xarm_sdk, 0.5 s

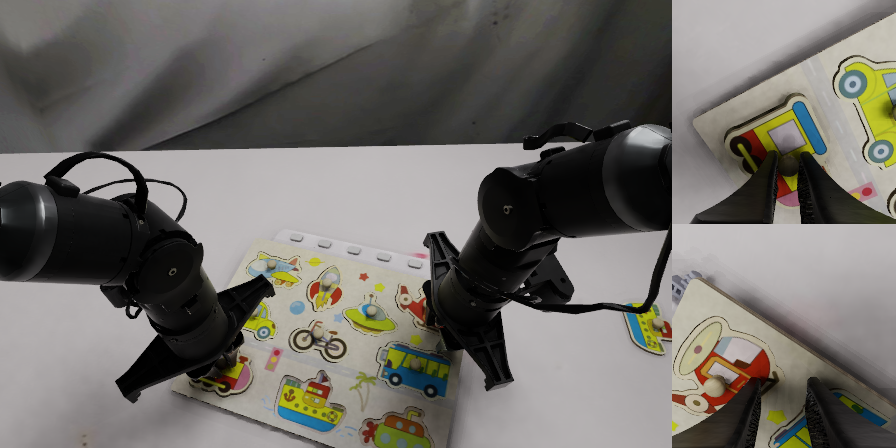R 304 -142 42, 20 14 -97, -94 -25 -23, 26. L 275 105 33, 17 -3 -98, 65 -75 14, 11. Camera 6 -37 477, 74 3 -67, 1 -100 -3
right.set_servo_cartesian([304.5, -141.8, 41.9, -166.5, 4.7, -73.9])
right.set_gripper_position(218)
left.set_servo_cartesian([275.2, 105.2, 33.1, 172.0, -6.3, 41.9])
left.set_gripper_position(96)

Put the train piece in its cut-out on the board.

right.set_servo_cartesian([305.4, -141.1, 39.9, -166.3, 5.1, -74.2])
left.set_servo_cartesian([275.4, 105.1, 28.8, 172.0, -6.2, 41.9])
left.set_gripper_position(225)
